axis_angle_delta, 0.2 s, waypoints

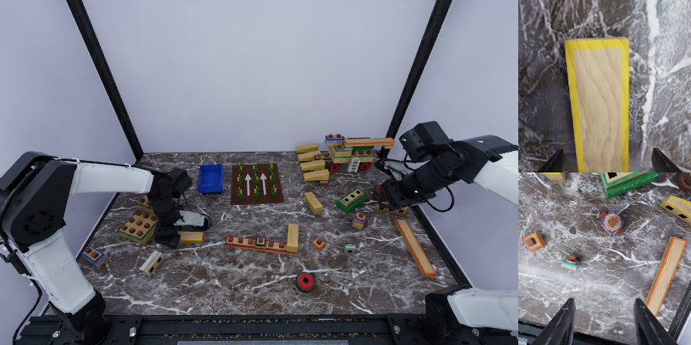R 241 -328 200, 40 11 -91, 27 -96 0, 43. L 257 275 25, 0 1 -100, -100 -9 0, 66. Camera -179 3 660, 76 1 -65, 0 -100 -1

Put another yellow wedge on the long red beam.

right position: 0.0 0.0 0.0; gripper: 4.3
left position: 0.1 -0.2 0.0; rotation: -0.76 -0.25 0.60 0.8; gripper: 6.5
